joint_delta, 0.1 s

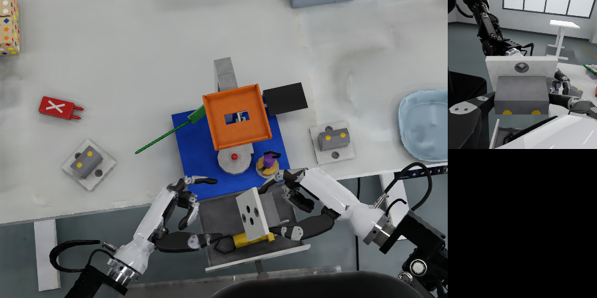R joints 6 -29 43 96 -83 -4 19, 286 -42 200, -22 97 -9, 97 22 9, 51, tips -15 110 193, -15 185 201, -26 128 150, -48 134 144, -69 139 137. L joints 0 21 -37 -85 62 11 -28, 302 39 167, 9 -91 40, 99 5 -12, 83, tips 56 104 193, 57 206 200, 60 136 146, 80 139 136, 101 145 128. Camera 95 35 1181, 29 -1 -96, -5 -100 0

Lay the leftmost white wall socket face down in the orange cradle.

R520469507534481512482483t500499500i500500500 L501499498500502497501504t500500500i500500500
